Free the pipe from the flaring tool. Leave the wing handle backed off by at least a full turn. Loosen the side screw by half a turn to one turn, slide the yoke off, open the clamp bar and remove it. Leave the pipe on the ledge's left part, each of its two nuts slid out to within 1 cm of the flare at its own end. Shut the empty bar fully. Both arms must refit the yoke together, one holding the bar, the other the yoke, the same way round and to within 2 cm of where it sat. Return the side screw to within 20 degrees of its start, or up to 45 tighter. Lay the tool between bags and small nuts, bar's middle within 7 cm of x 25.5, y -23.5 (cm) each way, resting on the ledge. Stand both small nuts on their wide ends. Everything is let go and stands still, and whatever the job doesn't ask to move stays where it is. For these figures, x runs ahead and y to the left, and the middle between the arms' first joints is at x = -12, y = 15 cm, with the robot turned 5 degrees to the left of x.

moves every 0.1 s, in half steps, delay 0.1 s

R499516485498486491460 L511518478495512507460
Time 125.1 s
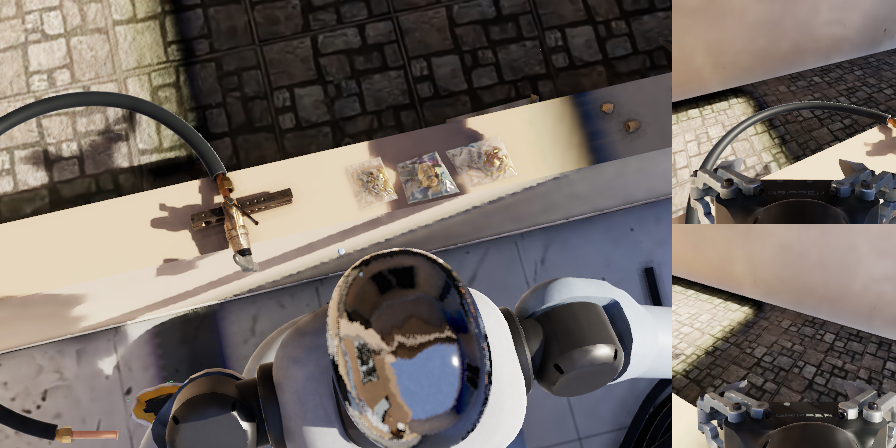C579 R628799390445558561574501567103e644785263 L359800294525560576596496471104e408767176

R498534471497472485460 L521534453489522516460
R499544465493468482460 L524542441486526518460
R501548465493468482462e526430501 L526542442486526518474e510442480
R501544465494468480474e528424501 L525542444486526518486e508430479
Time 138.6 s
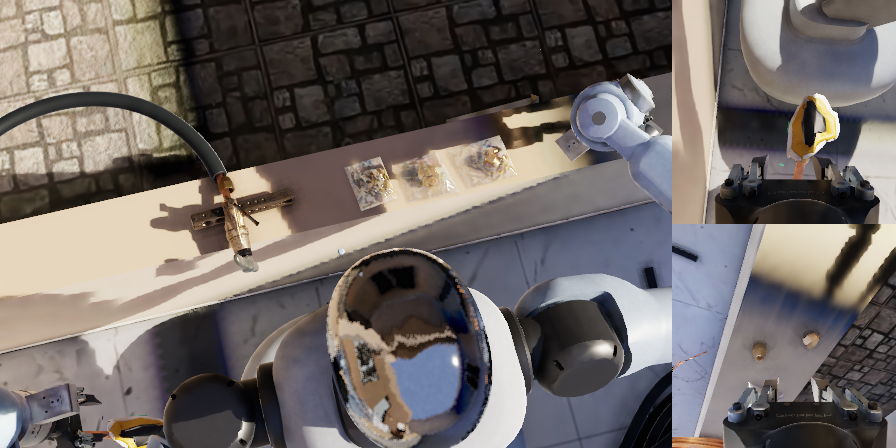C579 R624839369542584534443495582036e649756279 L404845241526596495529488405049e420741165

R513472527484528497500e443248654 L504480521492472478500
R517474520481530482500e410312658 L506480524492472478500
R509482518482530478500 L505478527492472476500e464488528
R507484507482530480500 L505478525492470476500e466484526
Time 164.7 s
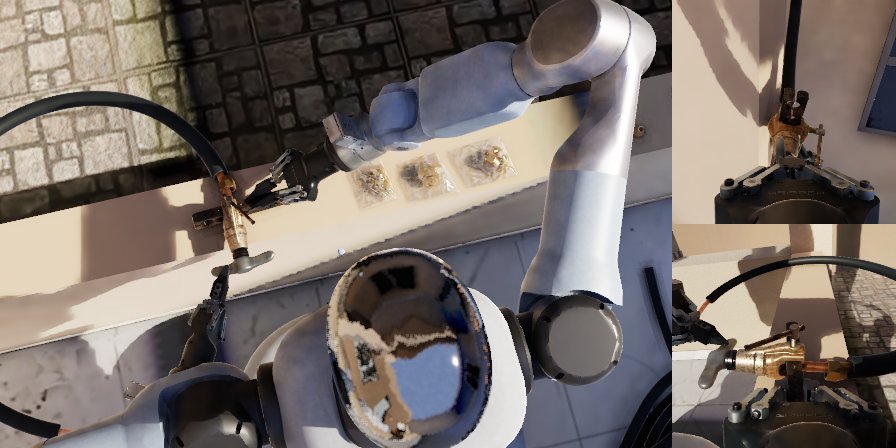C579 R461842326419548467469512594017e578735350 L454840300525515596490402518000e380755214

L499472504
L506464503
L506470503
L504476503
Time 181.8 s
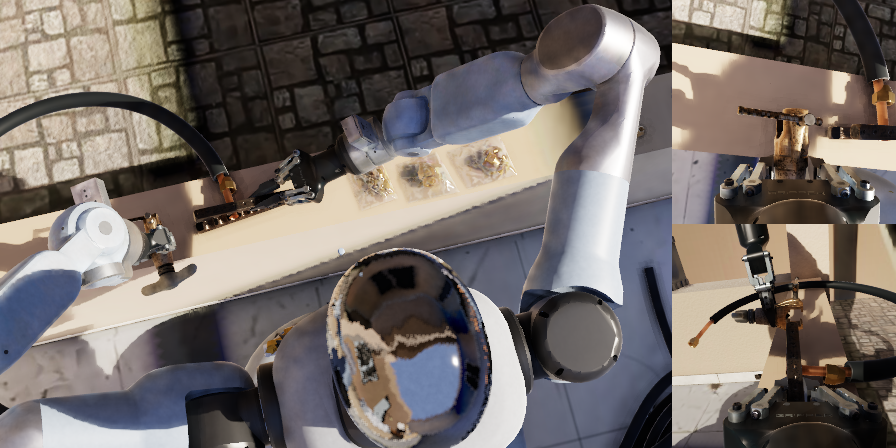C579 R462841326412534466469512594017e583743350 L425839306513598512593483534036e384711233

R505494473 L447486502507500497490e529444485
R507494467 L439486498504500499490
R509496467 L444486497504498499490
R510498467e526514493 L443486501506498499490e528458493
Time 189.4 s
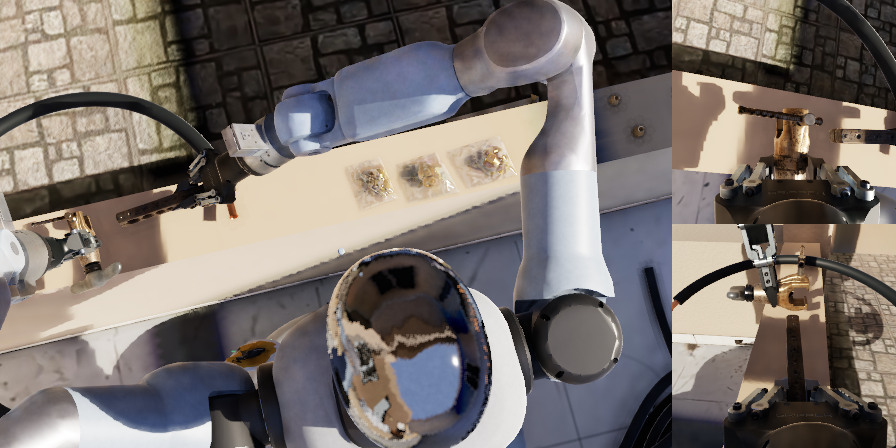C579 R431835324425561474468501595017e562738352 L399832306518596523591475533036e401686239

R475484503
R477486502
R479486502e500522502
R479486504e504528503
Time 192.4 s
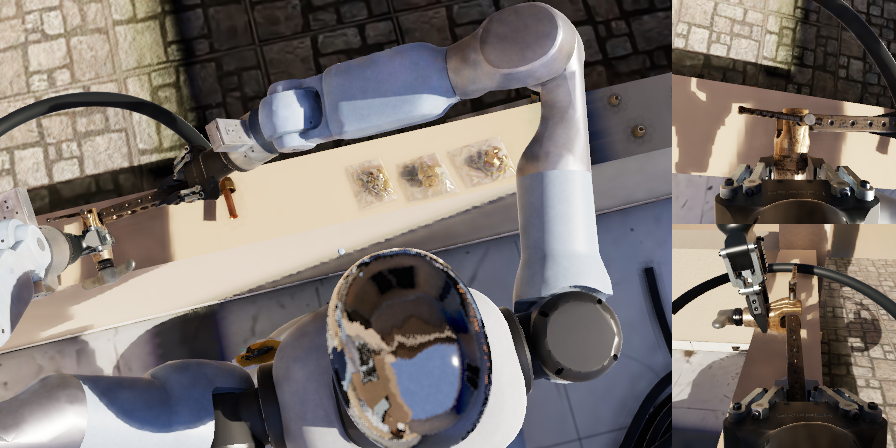C579 R425833326424560474468501595017e562744352 L404833308514596523592479532036e403683245

L504498501
L504500499
hold
L502500498
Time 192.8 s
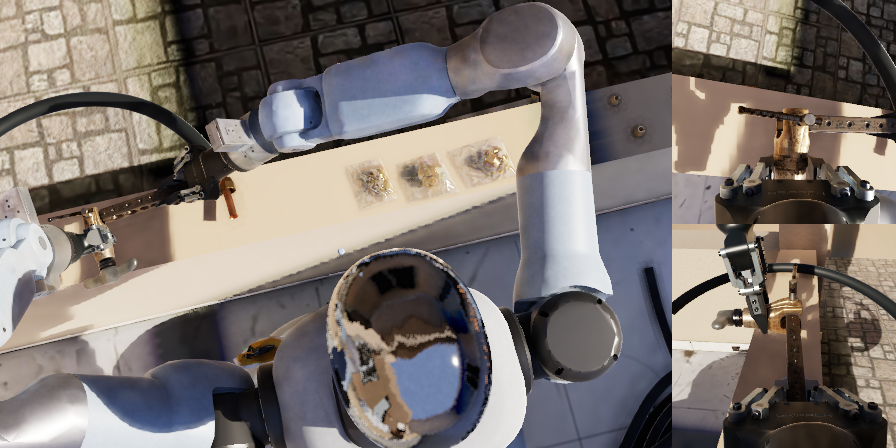C579 R425833326424560474468501595017e562744352 L405833308514596523592479533036e404683245

L502500500
L501500504
L504500503
hold
L508500502e506494511
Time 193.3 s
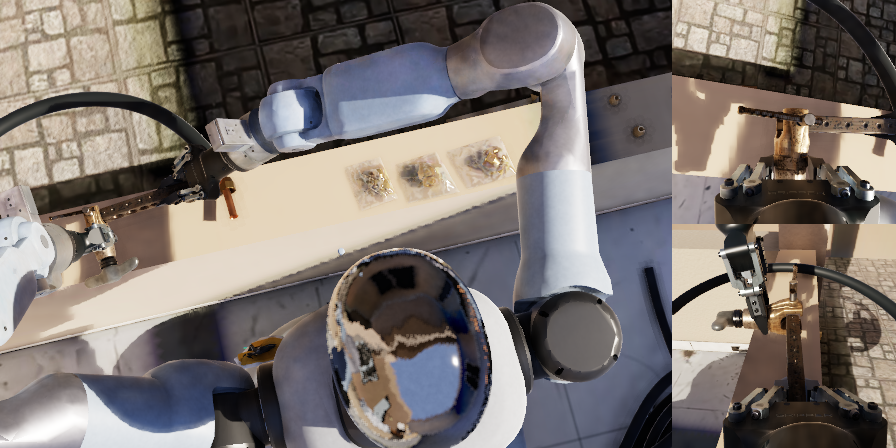C579 R425833326424560475469501595017e562744352 L405833308514596523592479533036e404683245

L512500502e508494512
L516500503
L520500504
L524500505
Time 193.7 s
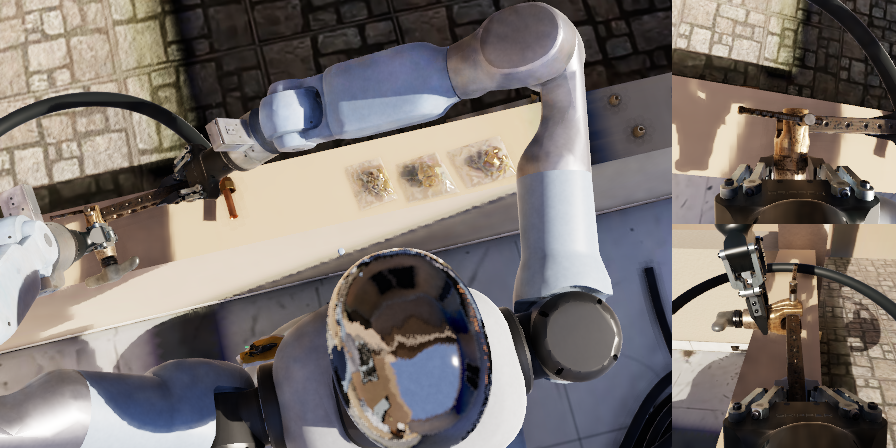C579 R425833326424560475469501595017e562744352 L405833308512597523592480533036e405682247

L526500505
L500500500500500500490
L500500500
hold
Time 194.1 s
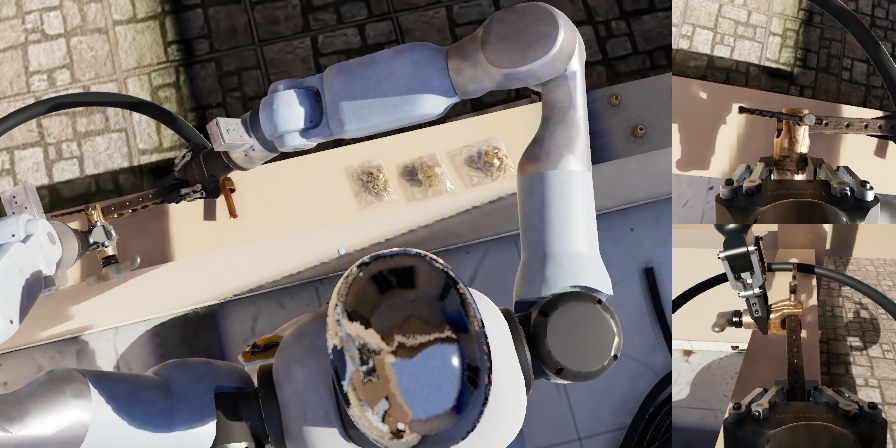C579 R425833326424560475469501595017e562744352 L405833309511597522592481534036e405682247

hold
hold
L500500498
L497500495501502496490
L493500493
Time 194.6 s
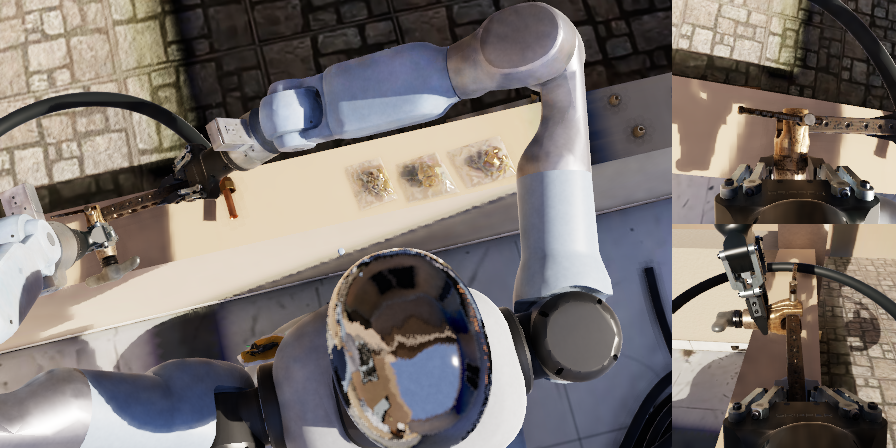C579 R425833326424560475469501595017e562744352 L405833308512597522592481533036e405682247

L493500495501500496490
L494500497
L494500499
R501502504 L496500499
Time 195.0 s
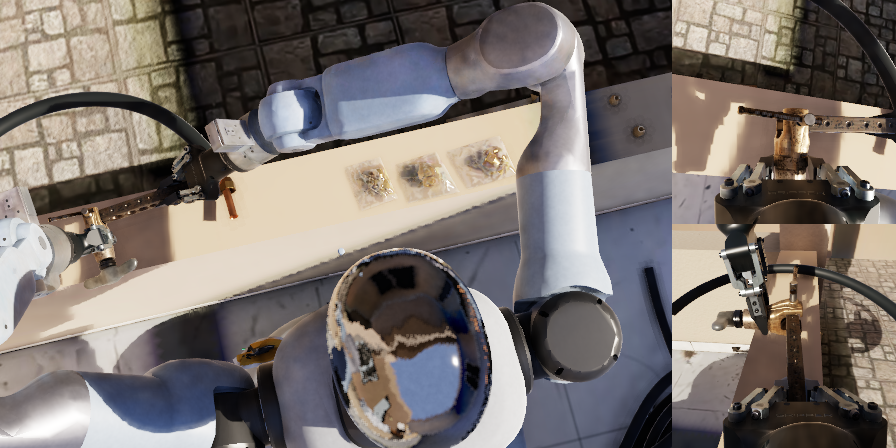C579 R425832325424560474468501595017e562744352 L405833308515596523592479532036e405682246

L496500499
hold
hold
hold
hold
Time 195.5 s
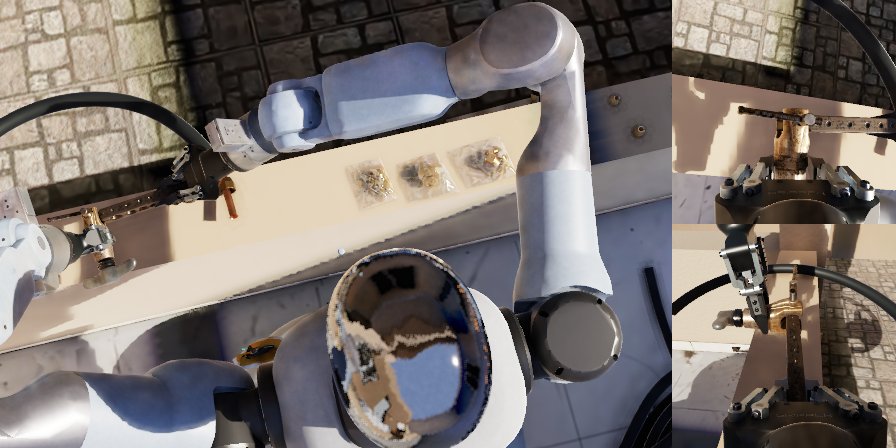C579 R425832325424560474468501595017e562744352 L404833308514596523592479532036e405682246

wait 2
L504500501
L507498504
L511498504
L509498504
L508500502
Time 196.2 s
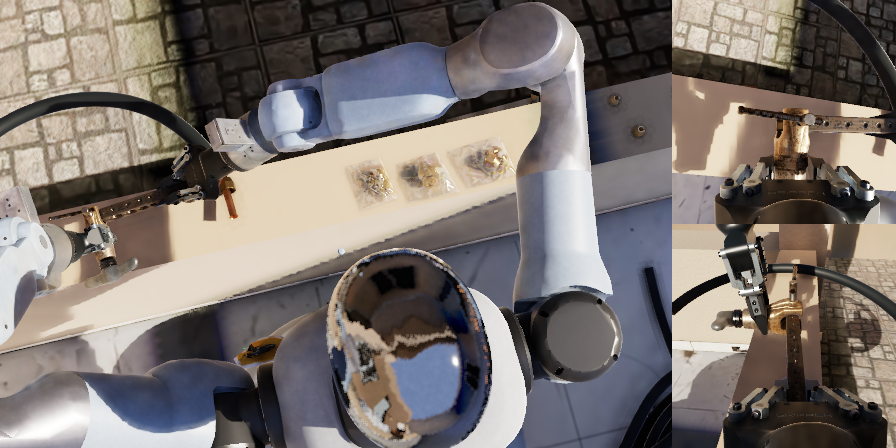C579 R425832326424560474468501595017e562744352 L405833308514596523592479533036e405682246

L508500502
L506498501
L506498501
L504500501
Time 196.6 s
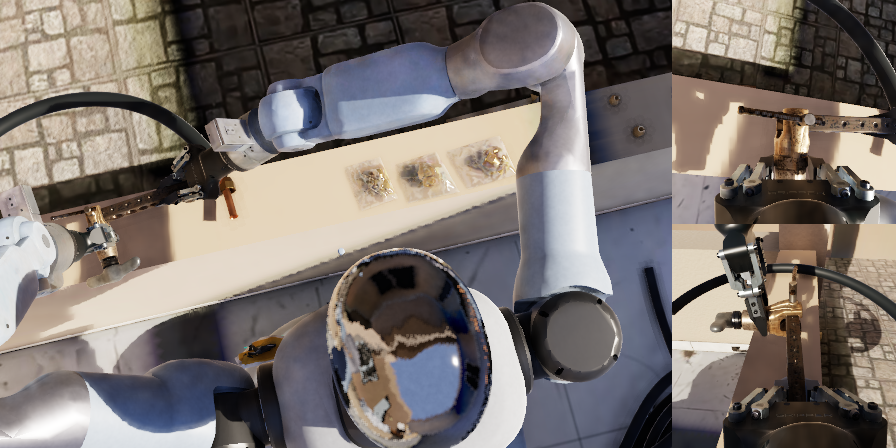C579 R425832326424560474468501595017e562744352 L406833308514596523592479533036e405682246

L504504501
L504502501
L506500501
L512498502
L514500503
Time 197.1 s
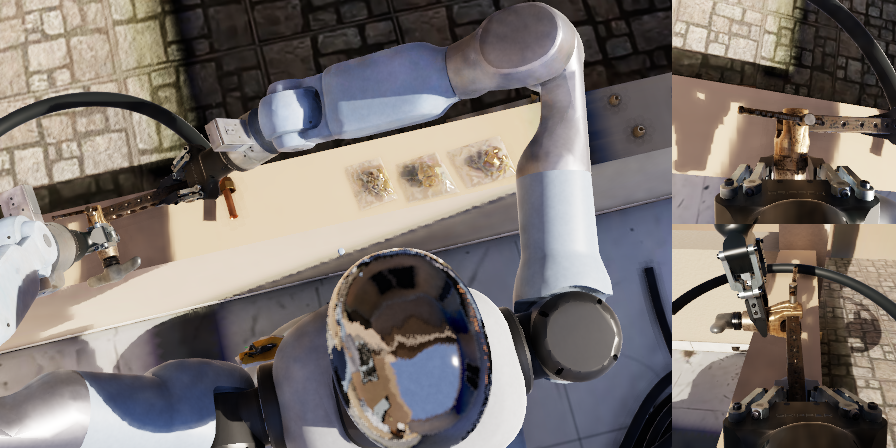C579 R425832326424560474468501595017e562744352 L406833308514596523592479533036e405682246

L515500505
L515500505
L514500503
L508500502
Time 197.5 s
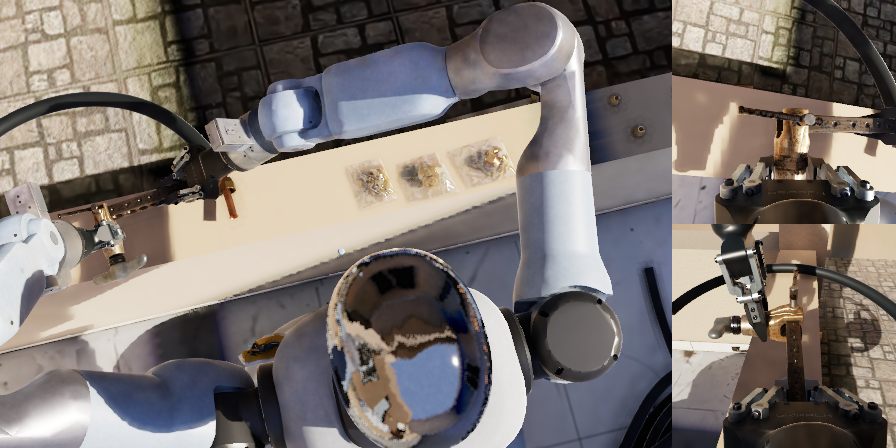C579 R425832326424560474468501595017e562744352 L409833309514596523592479533036e405682247

hold
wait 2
L515500505
L531500510
L542500512
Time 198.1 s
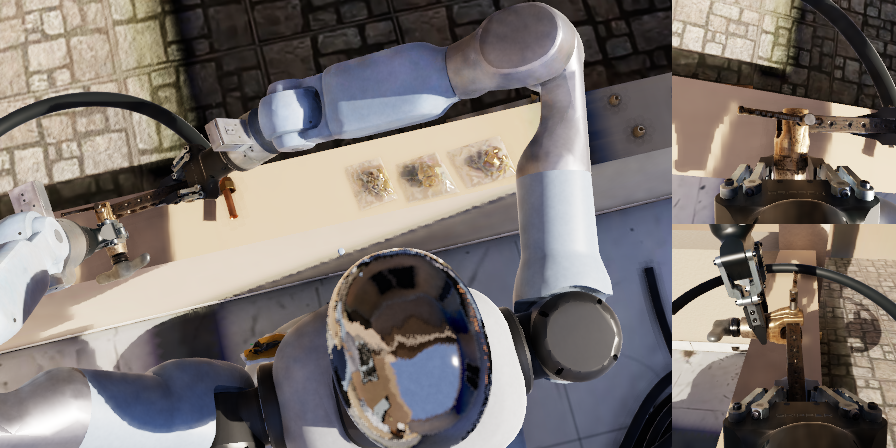C579 R425833326424560474469501595017e562744352 L410833310514596523592479533036e405682248

L540500512
L525500507
L523500507e493506496
L523502507e489510496
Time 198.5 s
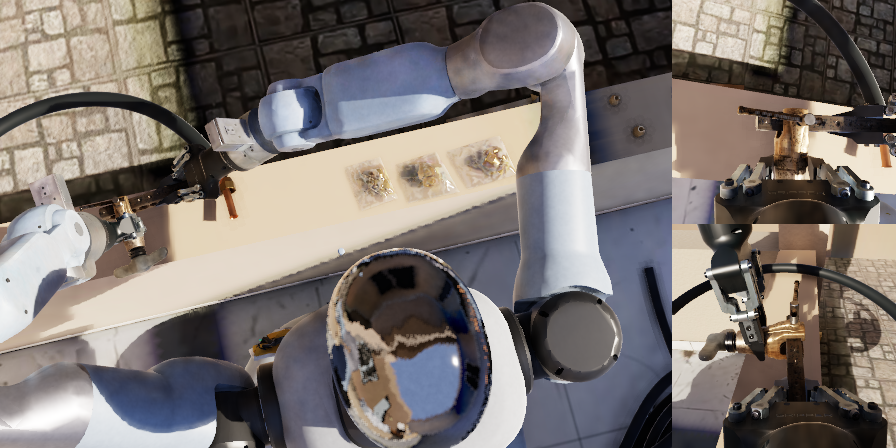C579 R425833326424560474469501595017e562744352 L416833312514596523592479533036e405682250

L529500508
L520500504
L514502503
L514502503
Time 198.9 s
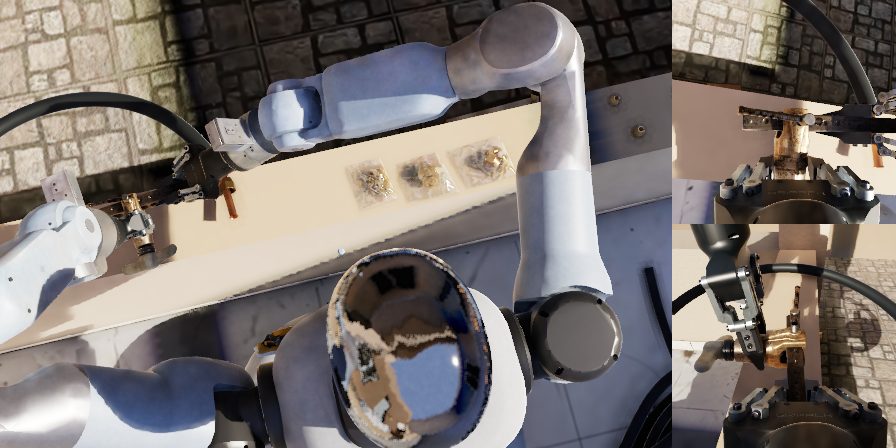C579 R425833326424560474469501595017e562744352 L420833313514596523592479533036e404683250

L516500503e487512491
L516500503e484514489
L517500505
L517500505
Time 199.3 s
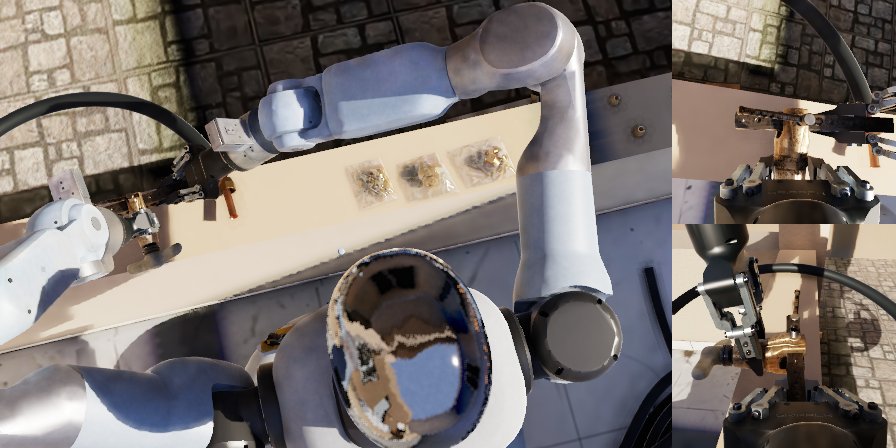C579 R425833326424560474469501595017e562744352 L422833314514596522592479533036e402685249

L512500502
L506500501
Le492508490
Le492508490
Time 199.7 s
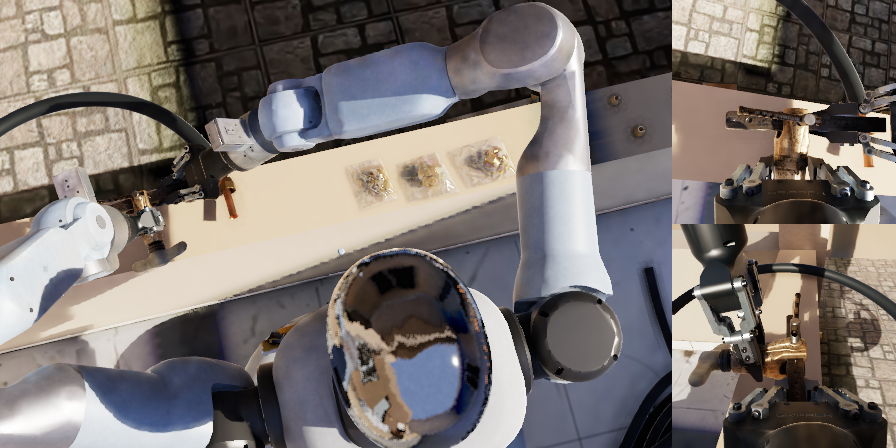C579 R425833326424560474469501595017e562744352 L424833314514596522592479533036e402685249

hold
hold
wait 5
L500500500502500502523
L500500500502500502523
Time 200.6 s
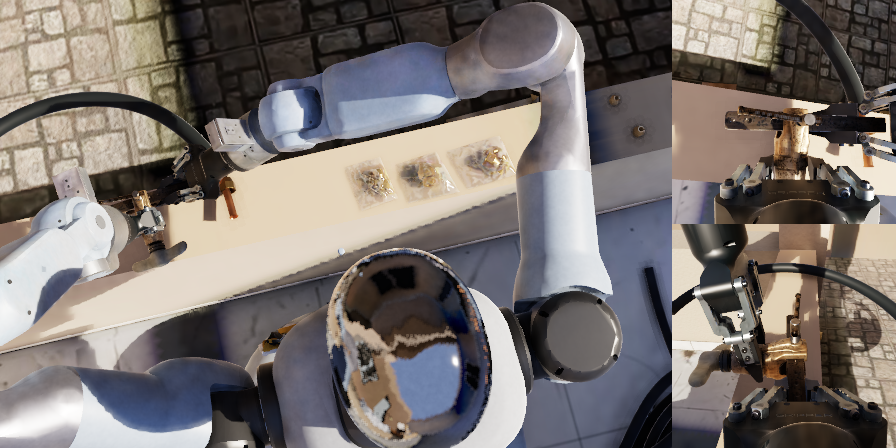C579 R425833326424560474468501595017e562744352 L424833314514596523592479533036e401686249

L502500498500500500521
R496492499 L501504494498500500508
R496492499 L501502496
R496492499
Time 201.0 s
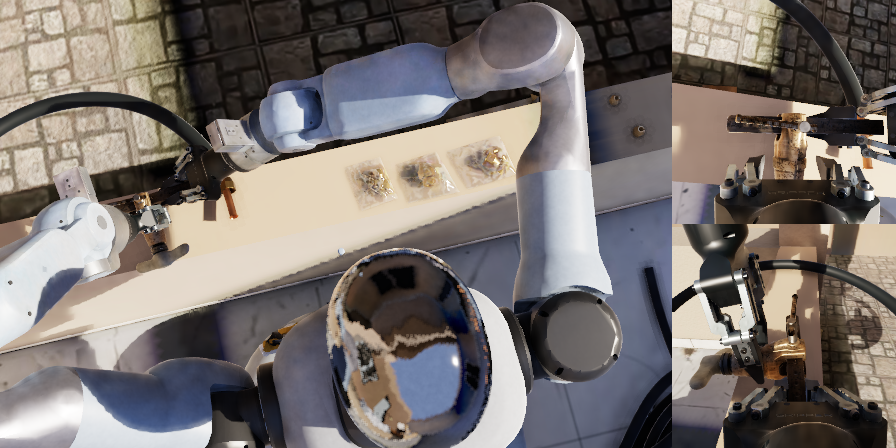C579 R425834326425561474469501595017e562744352 L424833315514596523592479532058e401686248

R496492499
R498494502
L498478491
L494456487
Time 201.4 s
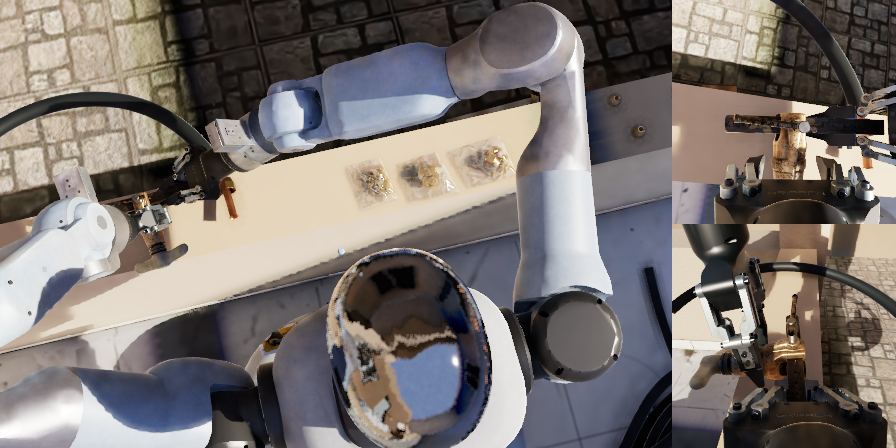C579 R425833325424560474468501595017e562744352 L424832314514596523592479532058e402685247

L492442490
L490442490502500498500
L487442493513500486500e515492413
L482444497521500474500
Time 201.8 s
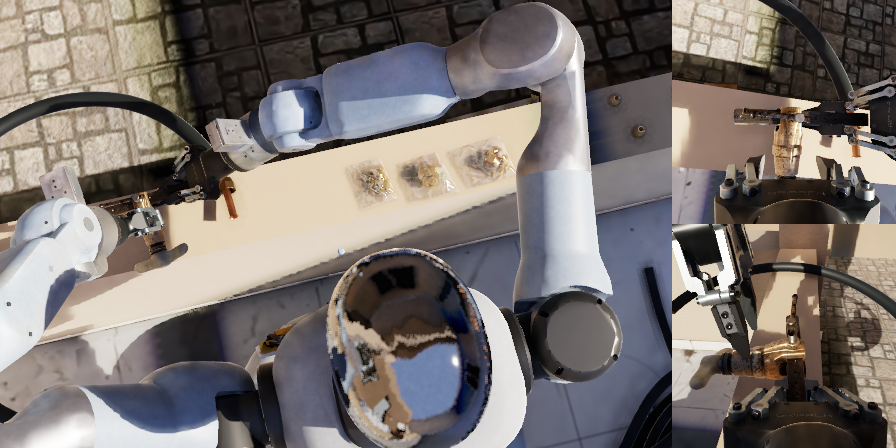C579 R425833326424560474468501595017e562744352 L423822312517596524592476531058e407680237

L476446497523498468500
L471444500522498470500e507512432
L477466504514496482500e511498474
L482490500505496497500
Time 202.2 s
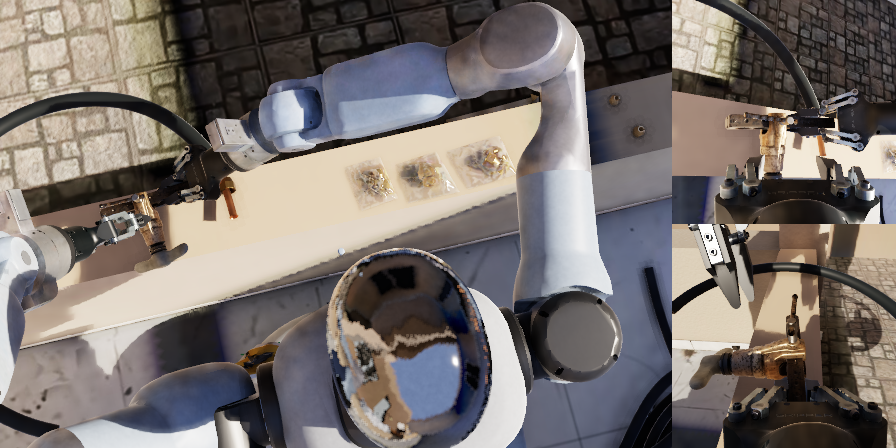C579 R425833326424560474468501595017e562744352 L421812311536586537585454525058e407683221

hold
hold
hold
hold
L489506512501500494460
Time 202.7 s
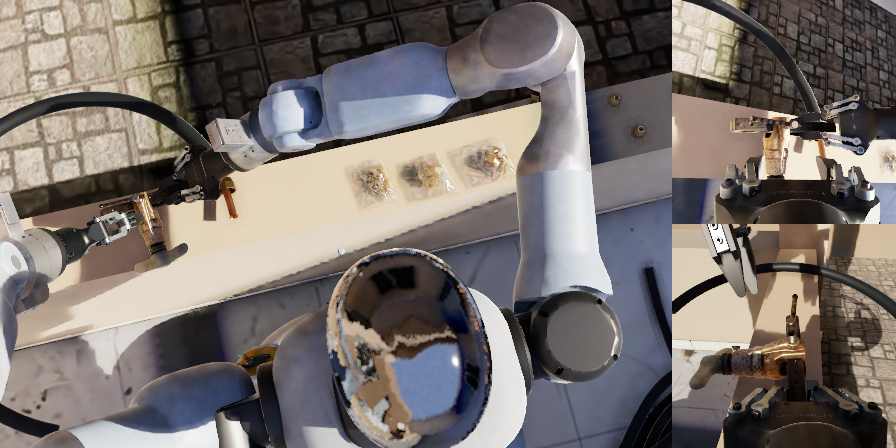C579 R425833326424560474468501595017e562744352 L419811311536585538584453526058e407683221

L477514526504500489460
L472526529504500489460e464520548
L475534522502500490470e472512558
L484544507499500496482
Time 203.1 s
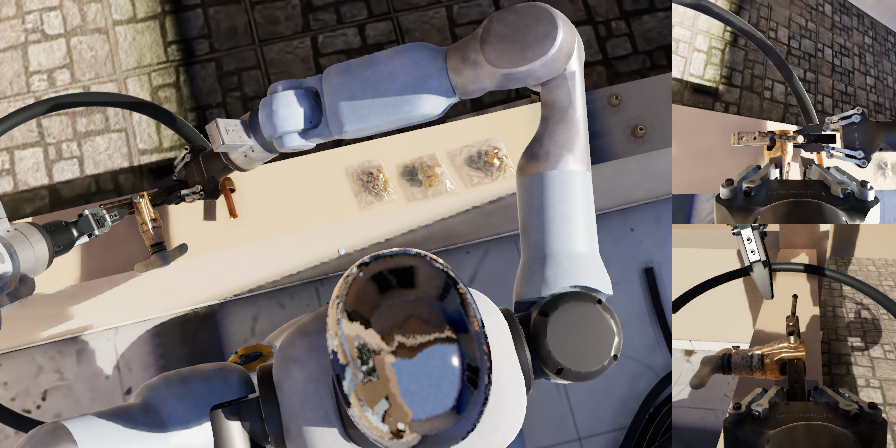C579 R425833326424560474468501595017e562744352 L416814316542581540581446524012e402687225

L493546505500500500495
L490528520
L479508537e491504547
L478498551e497496556
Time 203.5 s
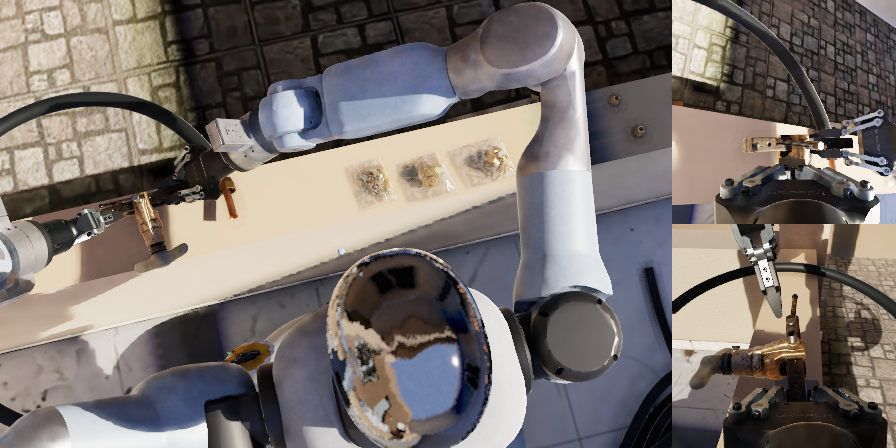C579 R425833326424560474468501595017e562744352 L414821318543581540580445524000e397690232

L488500553
L506498552
L519498551e504496550
L535500540e512488551
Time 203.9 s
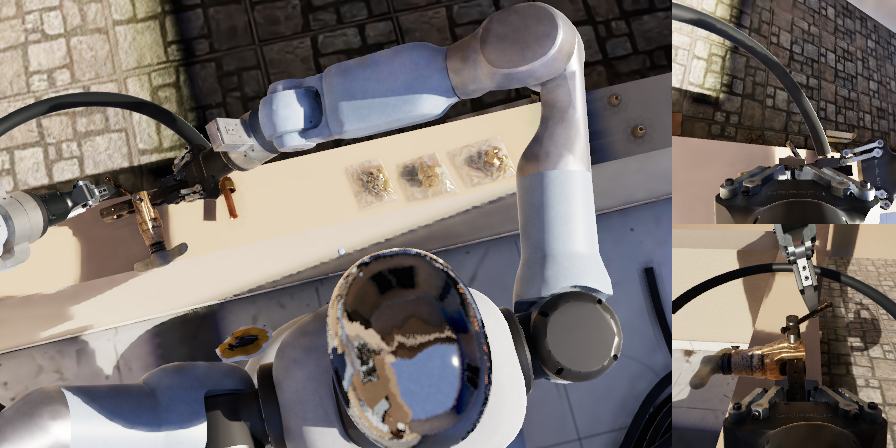C579 R425833326424560474469501595017e562744352 L413820329542581541581446524000e397690240

L541502529
L553504512
L556504503
L556504486
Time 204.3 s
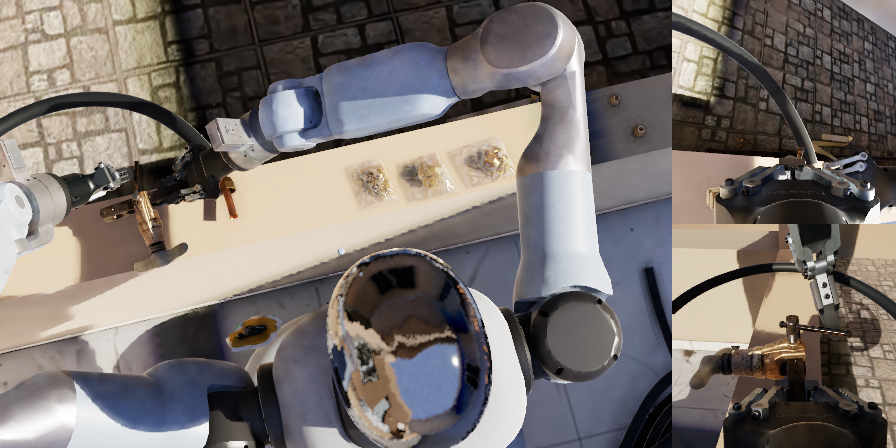C579 R425833326424560474469501595017e562744352 L421820334542581541581446524000e399688247

L552504476
L542502461
L532502453
L517504446
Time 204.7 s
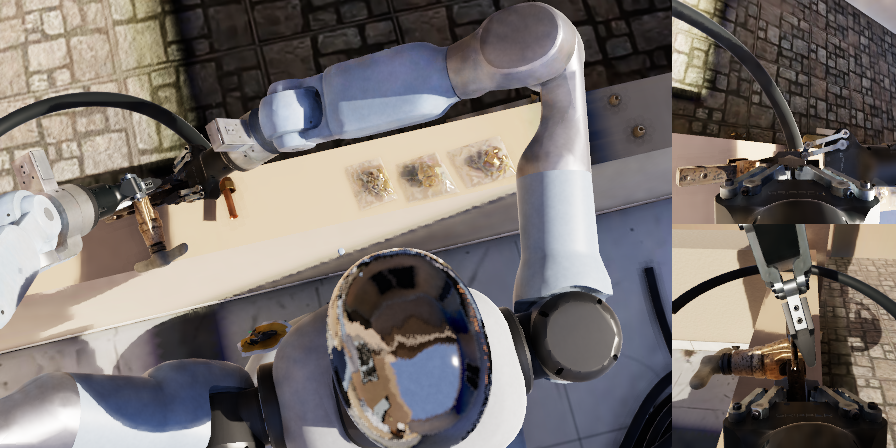C579 R425833326424560474468501595017e562744352 L430821329542581541581446523000e401686245

L505504444
L498504459
L495502475
L498490491
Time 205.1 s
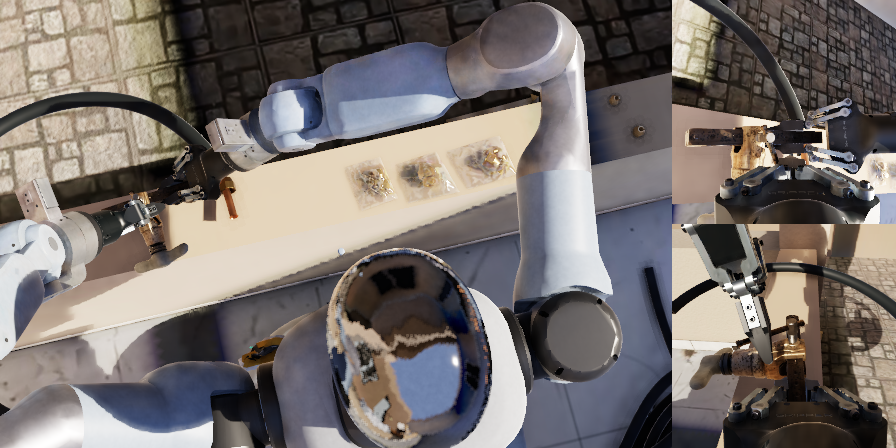C579 R425833326424560474468501595017e562744352 L431822320543581540581446523000e403684240

L500478500
L502462502
L502454500
L493464484
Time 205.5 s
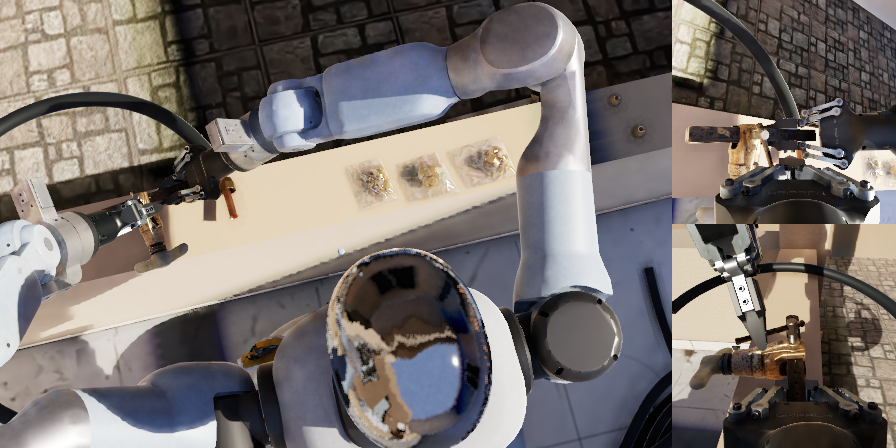C579 R425833326424560474468501595017e562744352 L431816319543581540581446524000e406681237

L483476470
L486490477
L487490481
L488490477
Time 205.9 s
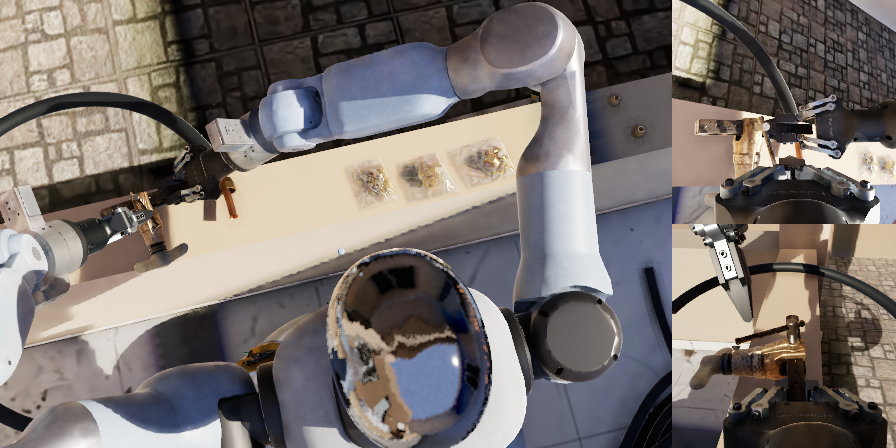C579 R425833326424560474468501595017e562744352 L428812315543581540581446523000e411678232

L484490477e525482497
L491494486e520484510
L493496486
L494498487
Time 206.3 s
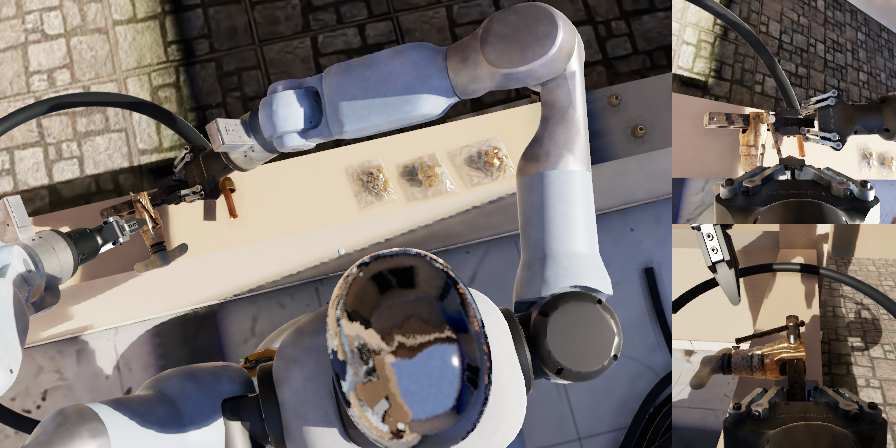C579 R425833326424560474468501595017e562744352 L426810312543581540581446523000e414675231

L492496488
L494496489
L492494488e516488511
L494494489e518486514
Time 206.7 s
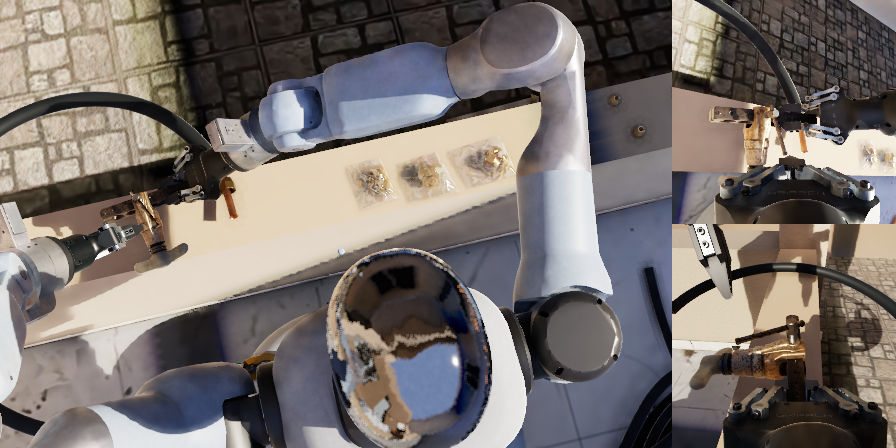C579 R425833326424560474468501595017e562744352 L425809309543581541581446523000e416674230

L492498488
L497500493
hold
hold
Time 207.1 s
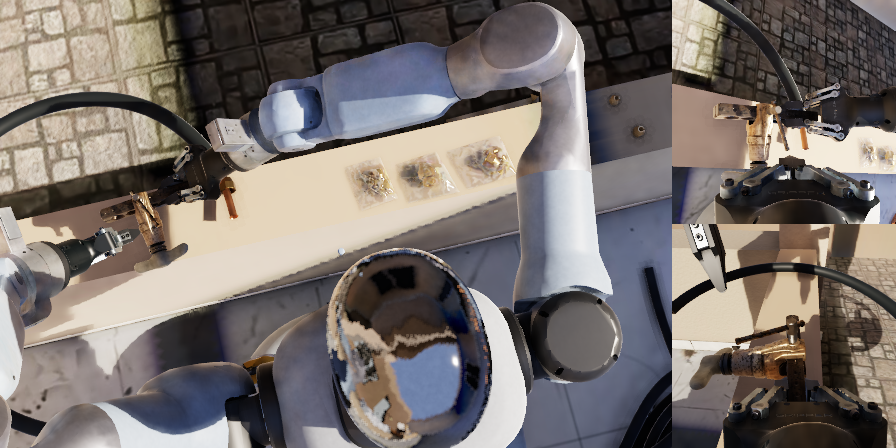C579 R425833326424560474468501595017e562744352 L425809308543581540581446524000e418673232

hold
R503498505e504500501
R511496525498502502490e520502500
R528492554497508506490e543504500
R546488587498514508490e567508499
R567490605498516508490e587508495
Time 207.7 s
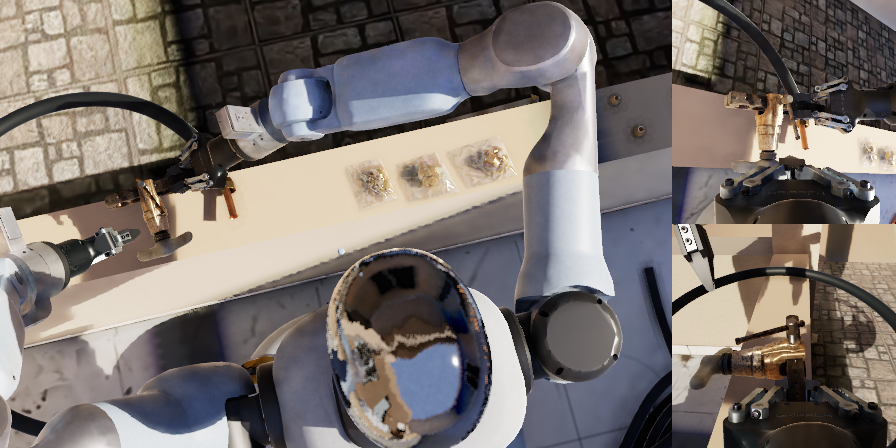C579 R428831333422557476471501596017e568744352 L425809308543581540581446524000e418673232

R587490617498518510490e602512488
R607486629498520512490e616512478
R633488634500522512490e629512466
R655490634502524513490e636512451
